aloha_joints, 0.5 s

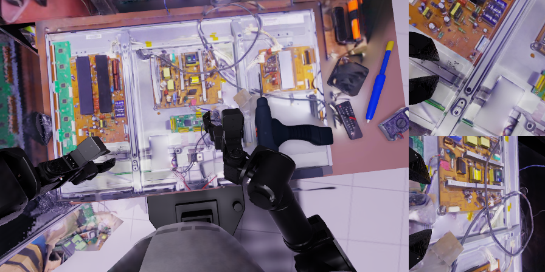R joints 16 -19 17 -135 -48 56 -50, 370 -142 54, 67 0 -74, -1 -100 0, 73. L joints -40 79 -65 -138 65 65 4, 256 250 53, 12 -20 -97, -87 -50 0, 23. Camera 273 -61 760, 2 -2 -100, -11 -99 2
[-0.697, 1.380, -1.142, -2.415, 1.139, 1.133, 0.069, 0.25, 0.284, -0.334, 0.303, -2.350, -0.835, 0.975, -0.868, 0.79]

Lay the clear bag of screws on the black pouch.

[-0.676, 1.361, -1.166, -2.383, 1.088, 1.106, 0.058, 0.24, 0.276, -0.428, 0.312, -2.308, -0.816, 0.935, -0.729, 0.80]
